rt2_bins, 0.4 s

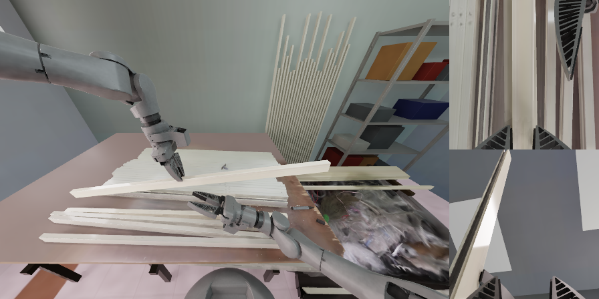R 353 143 237, 15 94 30, -98 9 20, 43. L 432 210 275, -1 -17 -98, -100 4 0, 17. Base. Camera 52 26 652, 84 0 -54, 0 -100 0

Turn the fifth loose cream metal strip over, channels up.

0 128 134 129 126 105 133 162 125 121 144 126 126 128 255 128 128 128
